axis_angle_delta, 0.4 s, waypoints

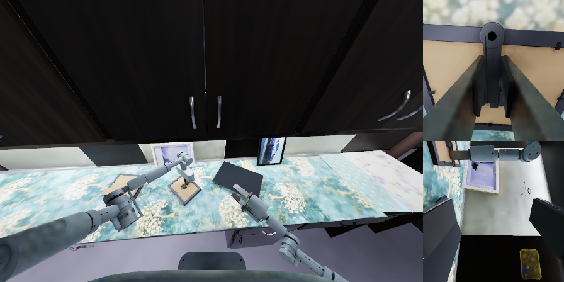R 460 -133 199, 71 70 0, 0 0 100, 88. L 622 189 29, 1 0 -100, -63 -78 -1, 16. Base. Camera 120 1 857, 77 0 -64, 0 -100 0

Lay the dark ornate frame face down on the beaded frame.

right position: 0.0 0.0 0.0
left position: -0.4 -0.1 6.0; rotation: 0.26 0.73 -0.63 0.6; gripper: 0.0
base: 0.0 0.0 0.0
